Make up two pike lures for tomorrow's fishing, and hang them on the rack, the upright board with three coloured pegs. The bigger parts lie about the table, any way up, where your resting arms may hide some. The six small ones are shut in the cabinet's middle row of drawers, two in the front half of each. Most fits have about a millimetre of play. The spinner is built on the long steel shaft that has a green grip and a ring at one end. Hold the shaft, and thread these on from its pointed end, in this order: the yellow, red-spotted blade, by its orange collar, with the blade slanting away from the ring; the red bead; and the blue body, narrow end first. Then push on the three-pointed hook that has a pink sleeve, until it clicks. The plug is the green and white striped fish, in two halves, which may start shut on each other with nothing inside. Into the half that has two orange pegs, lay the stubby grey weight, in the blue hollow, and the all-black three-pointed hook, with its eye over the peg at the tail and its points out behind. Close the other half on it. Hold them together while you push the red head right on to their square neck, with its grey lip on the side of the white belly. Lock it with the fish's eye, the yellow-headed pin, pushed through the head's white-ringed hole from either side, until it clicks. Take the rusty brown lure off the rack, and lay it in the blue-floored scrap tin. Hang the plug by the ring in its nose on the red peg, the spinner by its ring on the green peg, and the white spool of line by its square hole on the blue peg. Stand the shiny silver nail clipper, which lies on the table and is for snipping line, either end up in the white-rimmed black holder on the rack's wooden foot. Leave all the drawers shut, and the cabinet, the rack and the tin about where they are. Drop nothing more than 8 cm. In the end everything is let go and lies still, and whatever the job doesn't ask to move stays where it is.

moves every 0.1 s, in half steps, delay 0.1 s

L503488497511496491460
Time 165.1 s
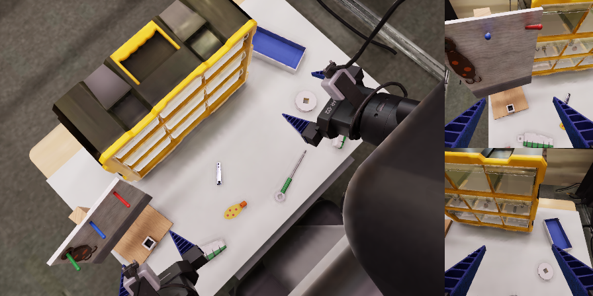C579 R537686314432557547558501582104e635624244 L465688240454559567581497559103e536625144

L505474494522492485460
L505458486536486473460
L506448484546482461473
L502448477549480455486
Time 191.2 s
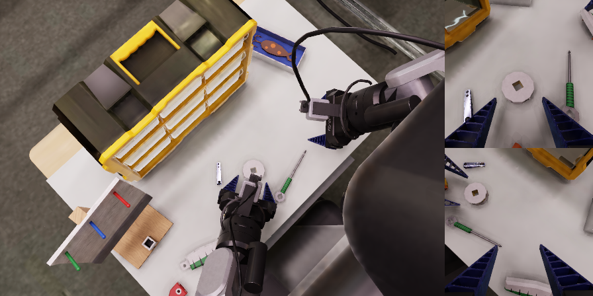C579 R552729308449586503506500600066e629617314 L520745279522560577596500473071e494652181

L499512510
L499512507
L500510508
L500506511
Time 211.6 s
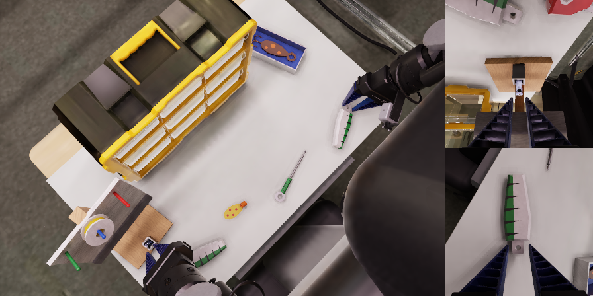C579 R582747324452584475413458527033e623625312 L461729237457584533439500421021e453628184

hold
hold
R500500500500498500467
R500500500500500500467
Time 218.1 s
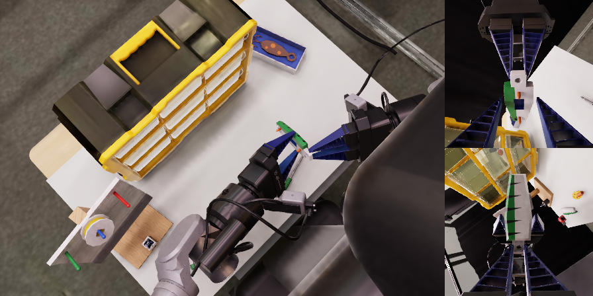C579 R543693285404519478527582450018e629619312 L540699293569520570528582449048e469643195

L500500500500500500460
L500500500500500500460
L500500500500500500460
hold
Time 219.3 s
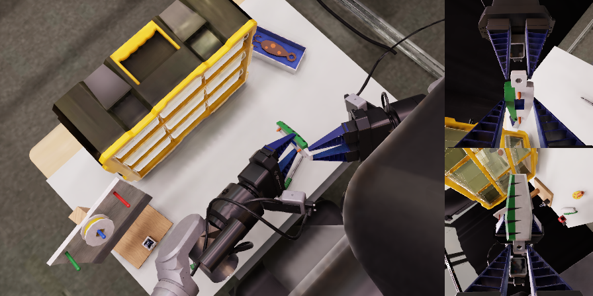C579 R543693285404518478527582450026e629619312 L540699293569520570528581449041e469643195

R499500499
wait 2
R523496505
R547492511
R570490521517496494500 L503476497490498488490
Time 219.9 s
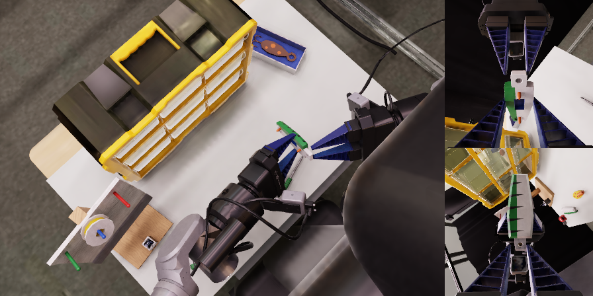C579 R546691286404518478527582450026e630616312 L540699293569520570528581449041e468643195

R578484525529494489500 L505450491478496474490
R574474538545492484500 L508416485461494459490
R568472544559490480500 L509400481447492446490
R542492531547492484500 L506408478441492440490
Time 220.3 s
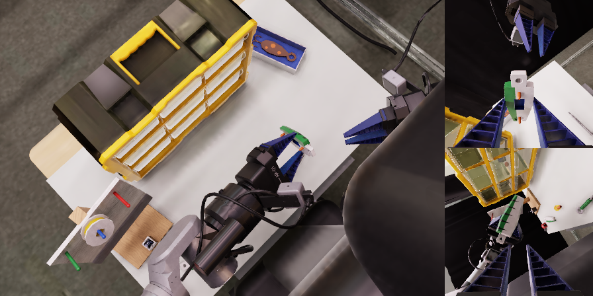C579 R562688293408533481537590477026e636602314 L540688291570520569549557434041e461637194

R519516509533494487500 L500428473436492439490
R506512503517498494500 L490458472432488444490
L486480474430488446490
L482506472428486451490
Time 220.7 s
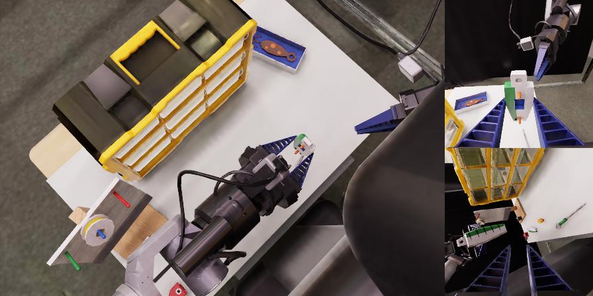C579 R566689296411543485544590497026e638593315 L539676286573521565568491427041e450624197

L475522474429482454490
L470542473426478457490
L465558476425476464490
L465572479426470468490
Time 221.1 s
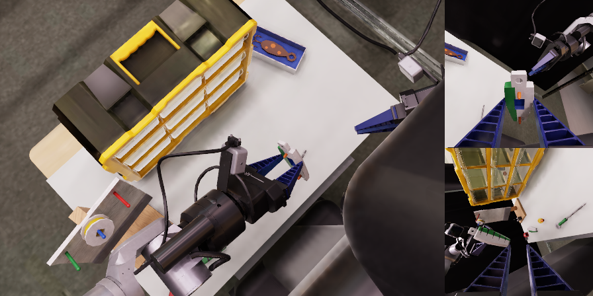C579 R566689296411543486544590497026e638593315 L533682280572531562563433461041e445615203

L465578482427466471490e502500515
L465586482428462475490
L465588487433460479490
L470590486433456479490
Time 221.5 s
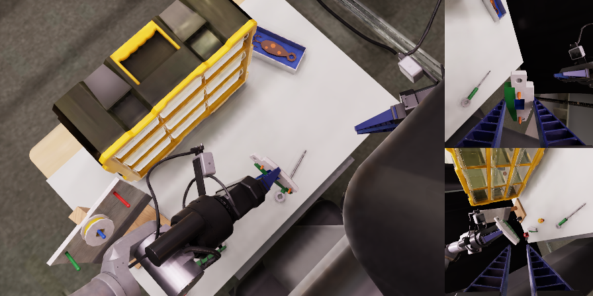C579 R566689296411543486544590497026e638593315 L526699277564550558547414521042e446615206

L468590490436452484490
L473586494439448487490e526564451
L477580498440444486490
L476576505444440490490
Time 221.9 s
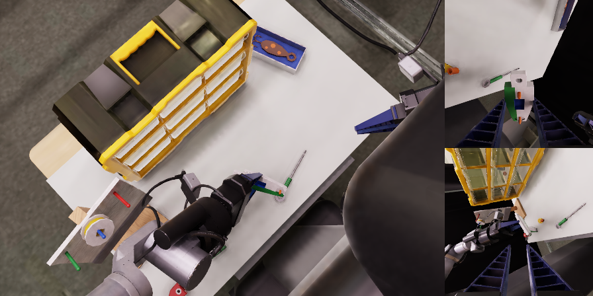C579 R566689296411543486544590497026e638593315 L520718274551570550519434572042e451624203

L478572507446438491490
L482566508449436491490
L482564511452436494490
L488556513455432496490e577556511
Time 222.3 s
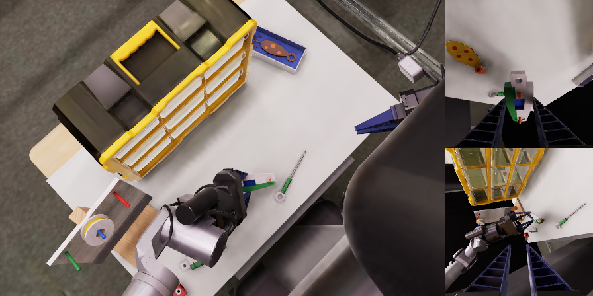C579 R566689296411543486544590497026e638593315 L516733275535586538476469592042e463638198

L489550515455430499490e580550522
L496538513463440496490
L495530514472452498490
L495534506484474499490
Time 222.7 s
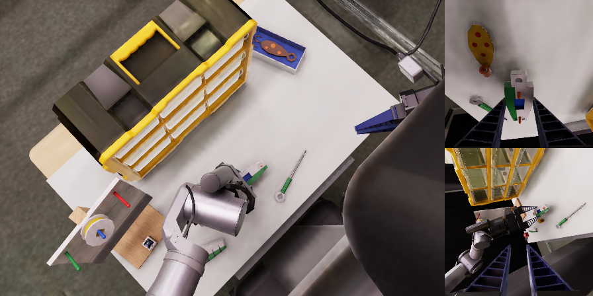C579 R566689296411543486544590497026e638593315 L514743278523594524435496576042e477647203

L500536503496494499490
L493530496
L497514500
L499506501
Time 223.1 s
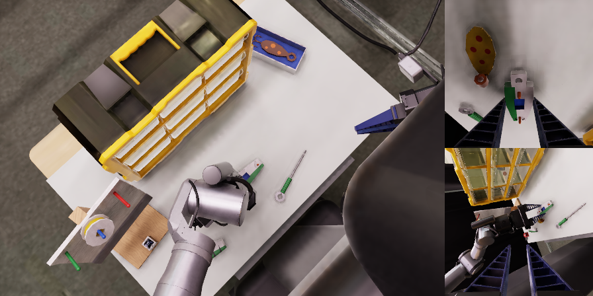C579 R566689296411543486544590497026e638593315 L514749278522595521430500571042e481648207

hold
hold
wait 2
R476508511 L500500500500500500514
R456514522 L500500500500500500514
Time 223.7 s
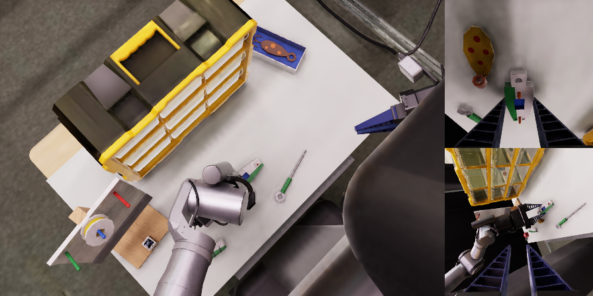C579 R566690296411544486545589497026e637594315 L514749278522595521430500571042e482648207

R422516540503508508500 L500500500500500500512
R403524552506518511500
R391526560509530519500 L496486496
R387524564512540525500 L491472492
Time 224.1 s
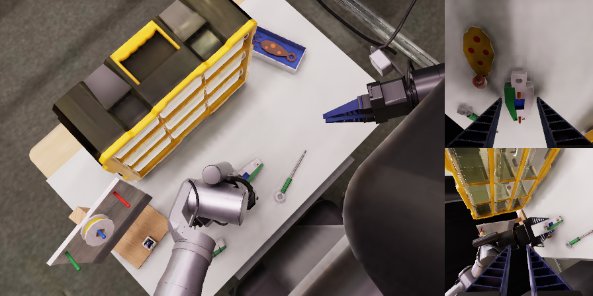C579 R549694305408539496539592495026e635604313 L514749278522595521430500571054e481648207

R390526567512544525500 L491466492
R391524571512542525500 L494464495
R396520573511542524500 L497478497
R398514572511542524500 L499492501
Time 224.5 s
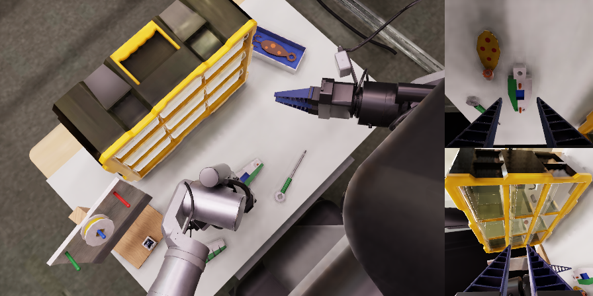C579 R525699319406520528519598494026e629628301 L512743276522595521430500571054e477647203

R423508557509532519500
R447506543508524512500
R477504525506512505500
R493500507
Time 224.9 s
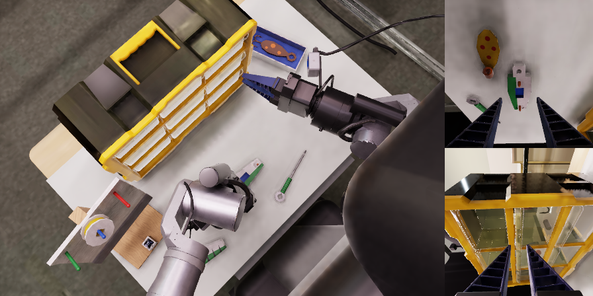C579 R511701329412507548506600497026e616643291 L512742276522595521430500571054e477647203

hold
hold
hold
R489500506
R481502509
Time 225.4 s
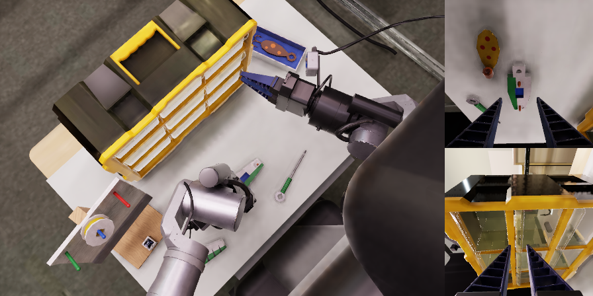C579 R510701330413506548506600498026e615644291 L512742276522595521430500571054e477647203

R479502511
R488502508
R489502506
R489502506
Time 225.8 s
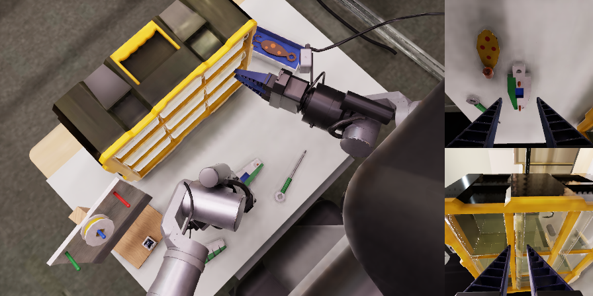C579 R507701332413506548506600498026e612645292 L512742276522595521430500571054e477647203

R489502506
R492502506
R490502505
R490502505
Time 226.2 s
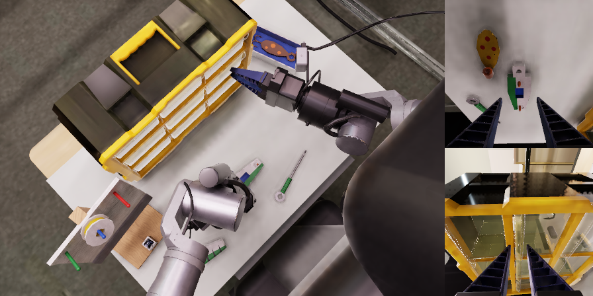C579 R505701333413506548506600498026e610645292 L512742276522595521430500571054e477647203

R494500503
R500500503
hold
hold
R499500501497500500474
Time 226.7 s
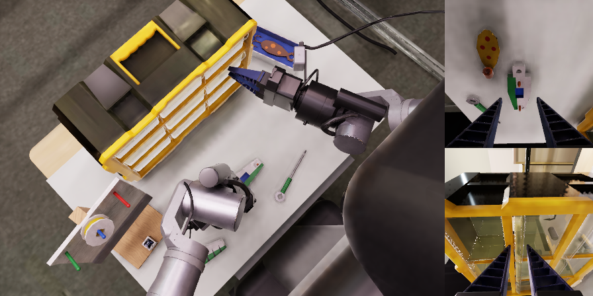C579 R504701333413506548506600498026e609645293 L512742276522595521430500571054e477647203

R499500501497500500474
R500500500500502500487
R500498500500502500488
R500498500500500500488
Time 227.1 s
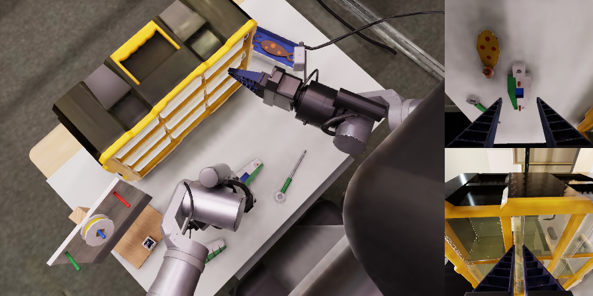C579 R504702333413507549506600497013e610645292 L512742276522595521430500571054e477647203

hold
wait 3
R511500488
R524500476
R537500463
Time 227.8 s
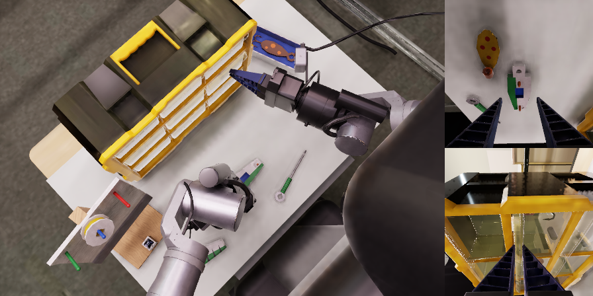C579 R505702332413507548506600497013e611645291 L512742276522595521430500571054e477647203

R542500457
R545500454
R539500457
R526500472
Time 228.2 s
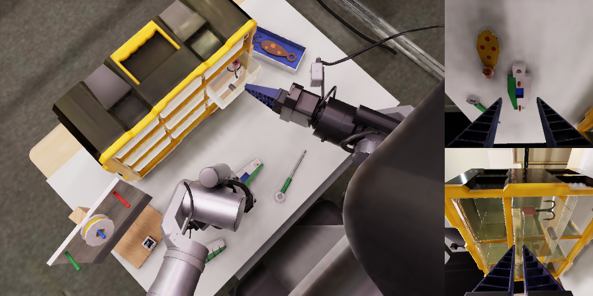C579 R514701323413506548506600498013e617643287 L512742276522595521430500571054e477647203

R520500478
R522500476
R520500478
R516500482
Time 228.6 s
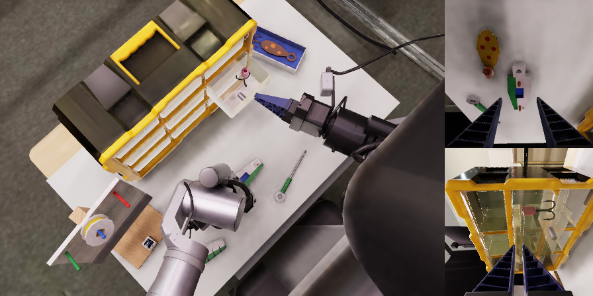C579 R518701318413506548506600498013e621642284 L512742276522595521430500571054e477647203

R512500487
R511500488
R509500490
R507500490
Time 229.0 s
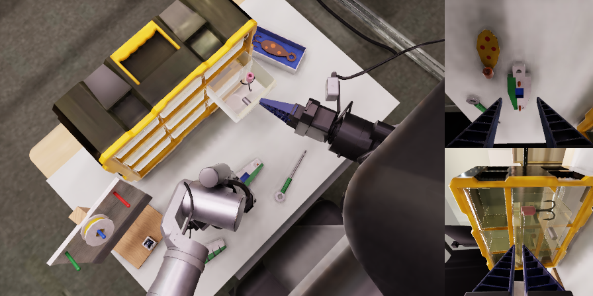C579 R521701316413506548506600497013e622642283 L512742276522595521430500571054e477647203

R507502490
R509502490
R508500491
R504500493
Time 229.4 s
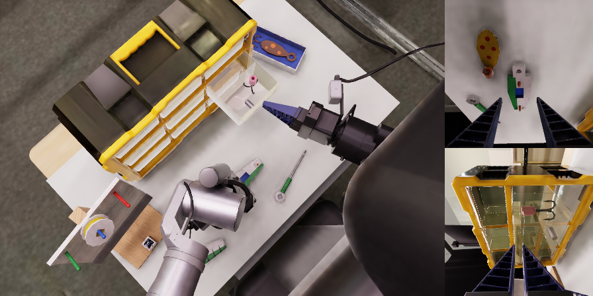C579 R522701314413506548506600498013e623641282 L512742276522595521430500571054e477647203

R501500496
hold
hold
R500502497500500500514
R499502499500500500512
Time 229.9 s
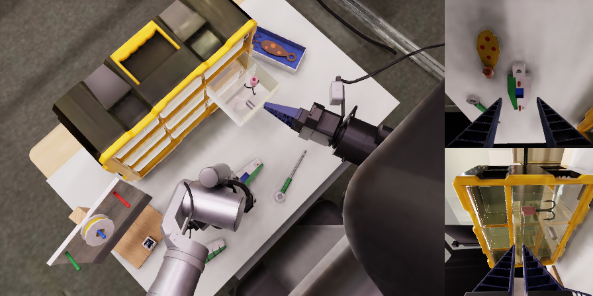C579 R523701314413506549506600498014e623641282 L512742276522595521430500571054e477647203

R499502499500500500509
hold
R522496491501500499500
R543490480504500498500
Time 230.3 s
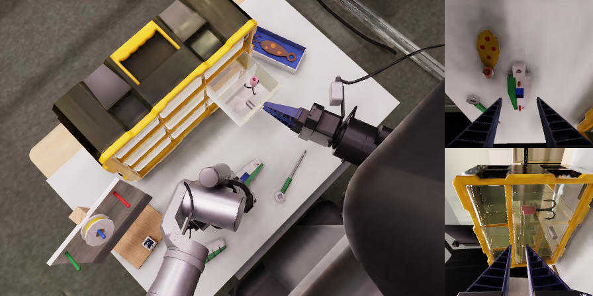C579 R523701313413506548506600498023e625640281 L512742276522595521430500571054e477647203

R548454489529498486500
R538420503554496476500
R516434515526486480500
R496470516492476482500
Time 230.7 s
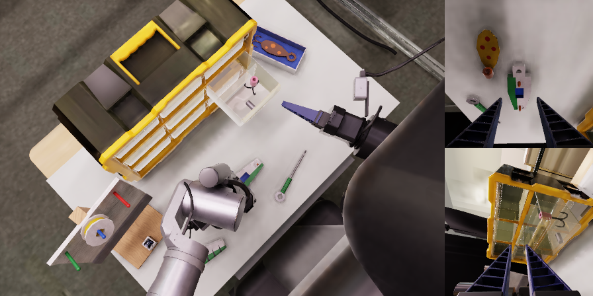C579 R531691312411506546517596521023e634631282 L512742276522595521430500571054e477647203

R488484516479468478500
R488490510472464474500
R486490512475466469500
R485492511477468466500
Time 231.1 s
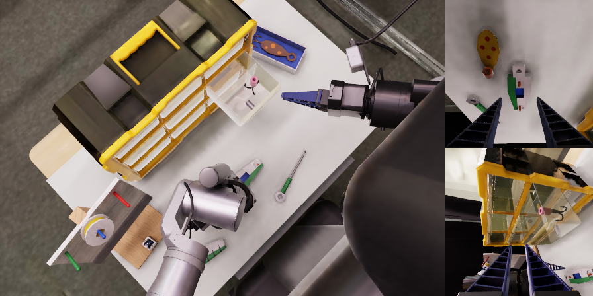C579 R530689315407529522531594511023e639616300 L512742276522595521430500571054e477647203

R485492511483472463500
R485496513487472458500
R484498512492476455500
R482500511500480462500
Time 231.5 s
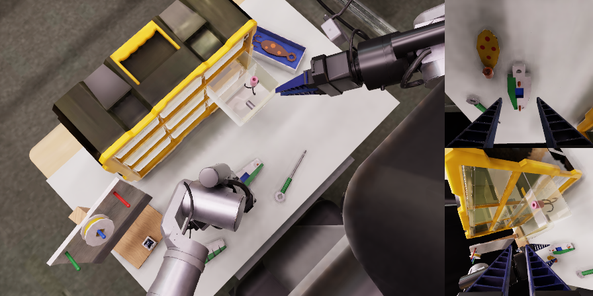C579 R528689317418557498557582507023e630598321 L512742276522595521430500571054e477647203

R486496506499486475500
R491502510504490471500
R495504512507494474500
R488500510507490469500
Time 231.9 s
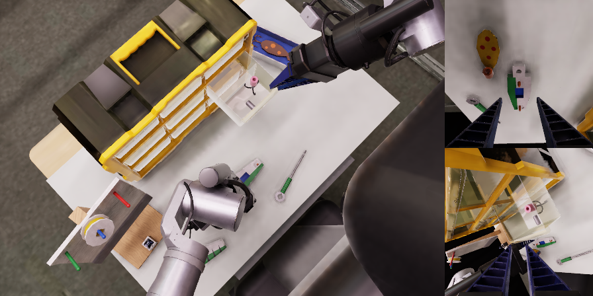C579 R526690319434574492573567513023e615586333 L512742276522595521430500571054e477647203

R486508515516492455500
R480506522526494451500e419502526
R472502513532500462500
R475508512540504469500
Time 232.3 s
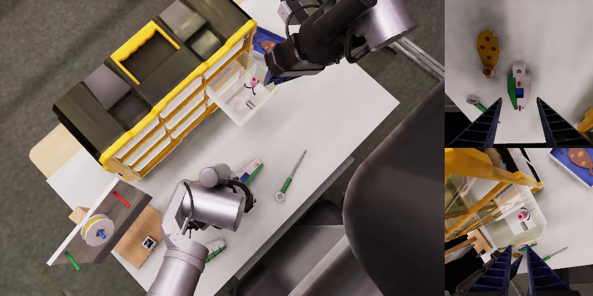C579 R524692322460592502590538522023e600585338 L512742276522595521430500571054e477647203

R479510505543508477500
R482512505547512484500
R487514499546514491500
R490516499544516497500
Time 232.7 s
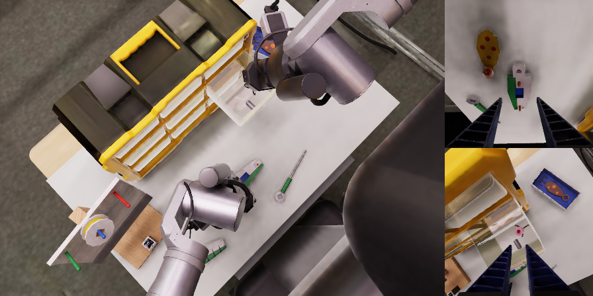C579 R520694325477590536596515523023e580596338 L512742276522595521430500571054e477647203

R497524497531512499500
R499528499520508499500e466558472
R503516503510506498500e489534485
R503506500
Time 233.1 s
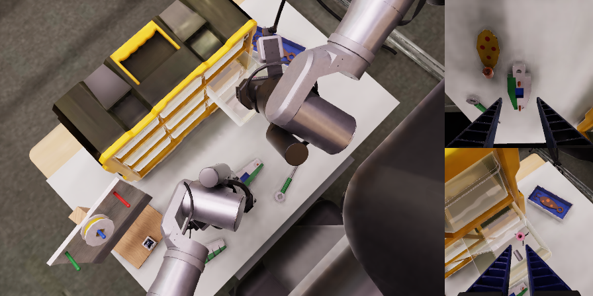C579 R519698324481581556598511518023e568608333 L512742276522595521430500571054e477647203

hold
hold
hold
R499512510
R498520514500498500500
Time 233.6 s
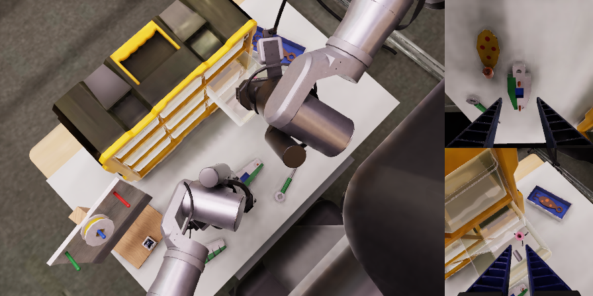C579 R519699325482581556598510517023e568609333 L512742276522595521430500571054e477647203

R499520513
R502514510
R499510510
R498510509
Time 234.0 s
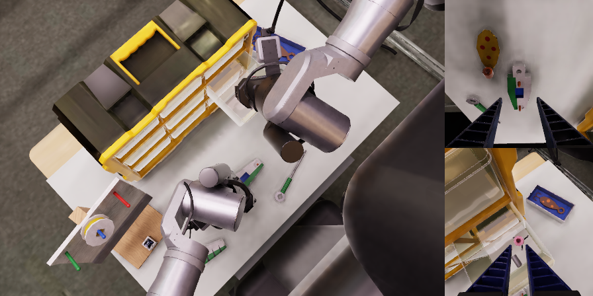C579 R518702327481581556598510518023e569610333 L512742276522595521430500571054e477647203

R499510507
R499510507
R497510506
R497510506e510512498
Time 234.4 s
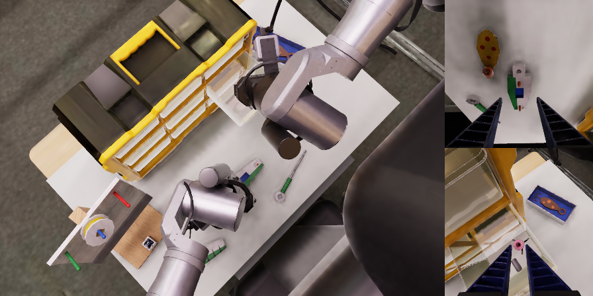C579 R518704328481581556598510518023e569611333 L512742276522595521430500571054e477647203

R500506503e511510500
hold
hold
hold
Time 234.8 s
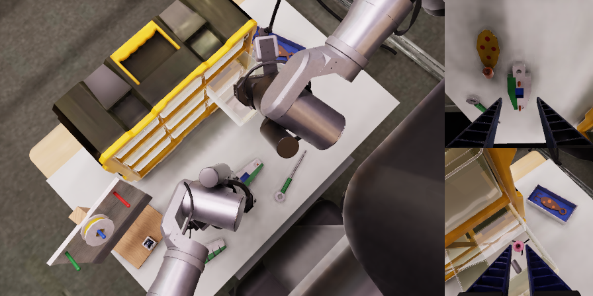C579 R518705329481581556598510518023e570612332 L512742276522595521430500571054e477647203

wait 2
R499500501500498500477
R499500501500498500477
R500500500500500500484
R501500499500500500484
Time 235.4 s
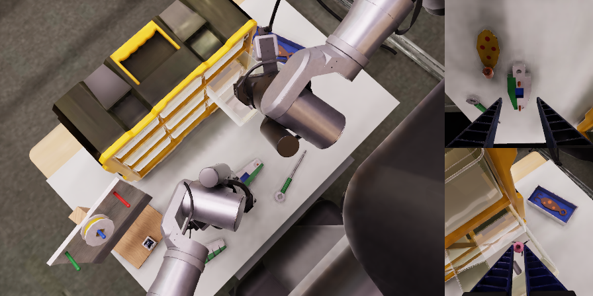C579 R518705329481581556598510519017e570611333 L512742276522595521430500571054e477647203

R499500499500500500484
R499500499
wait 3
R501480493496500499490
R501458487490500496490
R495432485486498495490
R493418480483498495490
R493410480486498498490e518450516
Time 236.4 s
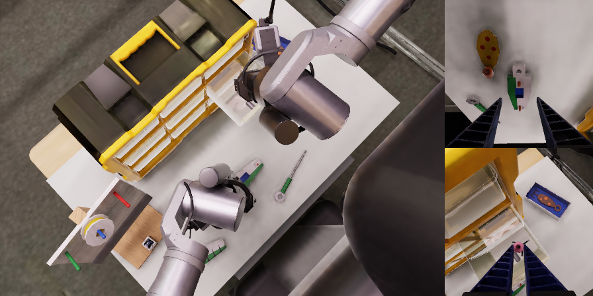C579 R519696326485586549598507518017e572604335 L512742276522595521430500571054e477647203

R496408480486498498490e518454513
R512398478494494495490
R522384482504490496490
R545450465510496495490
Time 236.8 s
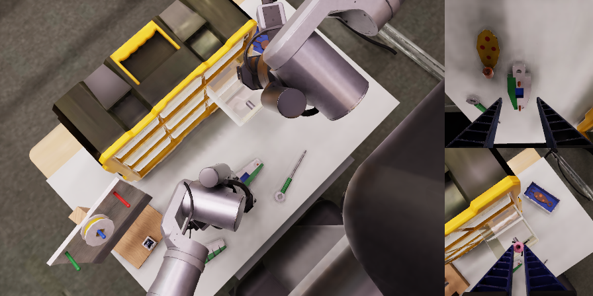C579 R521675322488590543598504520017e574595338 L512742276522595521430500571054e477647203

R565516456514508497490
R567578456510518495490
R551606471510526501490e459580471
R546620480508530500490e466578466
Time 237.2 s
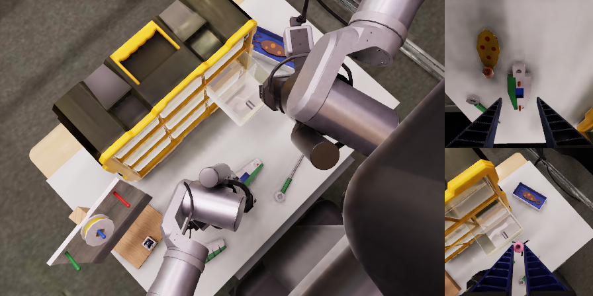C579 R532681315492585551599503510017e569601335 L512742276522595521430500571054e477647203

R536620487508528500490
R531624493506528503490
R528624496506528503490
R523622502506530503490
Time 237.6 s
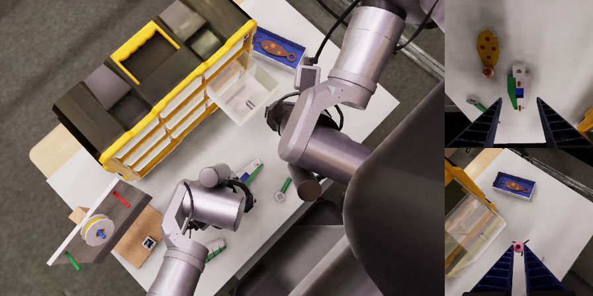C579 R538706313502583556599506489017e565618328 L512742276522595521430500571054e477647203

R516622504504530504490
R512602508504524504490
R509582508503518503490e521552457
R505556507501510501490e521540468
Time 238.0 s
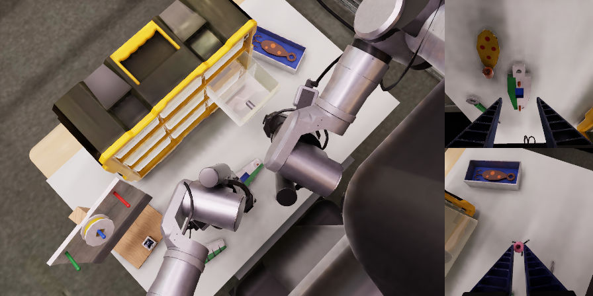C579 R540729313509581558595510471017e566631318 L512742276522595521430500571054e477647203

R507540501
R500522500
R500512500
R500506500
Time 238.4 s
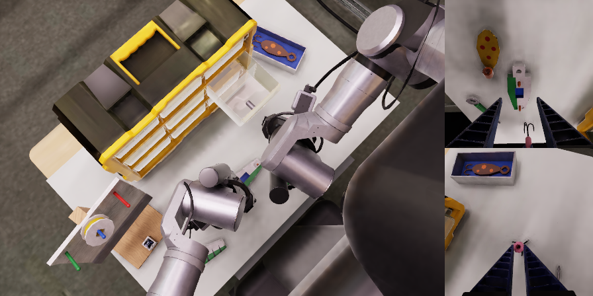C579 R541736314511581558594510467017e568635314 L512742276522595521430500571054e477647203

hold
hold
hold
R500502497500498500514
R500502497500500500514
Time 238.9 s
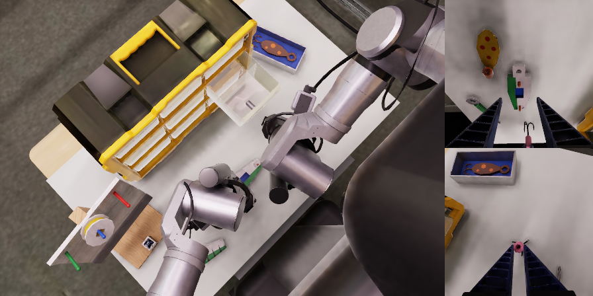C579 R541736314511581558594510468018e568636314 L512742276522595521430500571054e477647203

R501502499499500499511
hold
R497480489
R493460478
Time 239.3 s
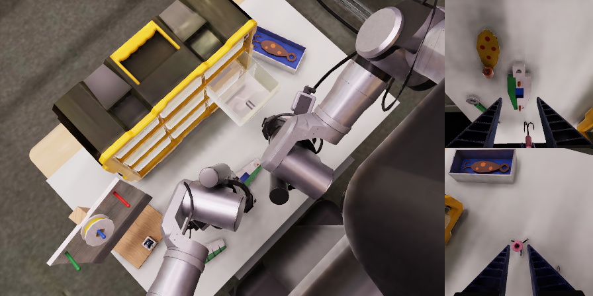C579 R541736313512581557594509468029e569636314 L512742276522595521430500571054e477647203

R498452455490520507500e516498506
R509450440481538512500e529498513
R510450439474552511500
R505448445469558513500
